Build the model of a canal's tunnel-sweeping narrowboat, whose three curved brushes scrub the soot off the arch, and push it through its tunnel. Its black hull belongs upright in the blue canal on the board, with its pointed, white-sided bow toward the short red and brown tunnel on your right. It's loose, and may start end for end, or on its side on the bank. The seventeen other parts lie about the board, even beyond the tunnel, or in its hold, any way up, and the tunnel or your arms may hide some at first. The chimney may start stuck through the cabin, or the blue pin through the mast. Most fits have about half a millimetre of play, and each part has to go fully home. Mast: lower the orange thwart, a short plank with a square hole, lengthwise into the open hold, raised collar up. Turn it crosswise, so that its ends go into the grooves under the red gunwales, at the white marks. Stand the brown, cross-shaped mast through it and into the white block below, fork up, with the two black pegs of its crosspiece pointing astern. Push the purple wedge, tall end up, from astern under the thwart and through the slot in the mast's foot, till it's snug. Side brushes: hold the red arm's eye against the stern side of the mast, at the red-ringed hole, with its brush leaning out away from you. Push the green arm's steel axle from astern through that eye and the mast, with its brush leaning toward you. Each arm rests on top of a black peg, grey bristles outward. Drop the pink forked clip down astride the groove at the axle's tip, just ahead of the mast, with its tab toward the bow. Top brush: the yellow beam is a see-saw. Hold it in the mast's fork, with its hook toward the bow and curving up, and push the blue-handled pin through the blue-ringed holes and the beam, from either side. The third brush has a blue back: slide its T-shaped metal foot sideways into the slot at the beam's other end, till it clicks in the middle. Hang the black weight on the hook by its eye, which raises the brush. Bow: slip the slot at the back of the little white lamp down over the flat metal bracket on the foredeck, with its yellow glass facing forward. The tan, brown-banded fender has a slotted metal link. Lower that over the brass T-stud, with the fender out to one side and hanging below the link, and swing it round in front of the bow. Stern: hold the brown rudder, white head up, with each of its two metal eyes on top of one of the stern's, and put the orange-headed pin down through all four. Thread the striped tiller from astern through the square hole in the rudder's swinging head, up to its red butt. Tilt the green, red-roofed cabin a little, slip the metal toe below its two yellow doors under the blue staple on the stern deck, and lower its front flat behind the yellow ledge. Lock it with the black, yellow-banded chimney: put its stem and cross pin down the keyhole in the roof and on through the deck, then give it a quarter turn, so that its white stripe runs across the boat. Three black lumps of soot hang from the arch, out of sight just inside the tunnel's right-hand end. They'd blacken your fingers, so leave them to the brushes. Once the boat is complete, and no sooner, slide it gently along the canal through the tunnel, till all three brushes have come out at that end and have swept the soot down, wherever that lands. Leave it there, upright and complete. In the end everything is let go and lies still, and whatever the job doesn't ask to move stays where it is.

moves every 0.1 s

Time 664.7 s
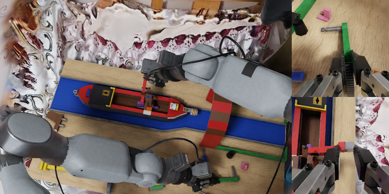C566 R503754382455583535519471594022e600653300 L565785301576565499512484402010e431685305

L500476502504503502491
L499471503508505505491
L496468506512507508491
L494470505514509510491e501466500
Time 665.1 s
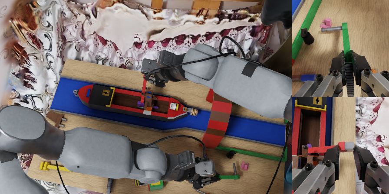C566 R503754382455583535519471594022e600653300 L563775302569573501505497400010e431674305

L490471509514509510491e500467498
L488472511514509509491
L482475516514509510491
L480476516514509510491
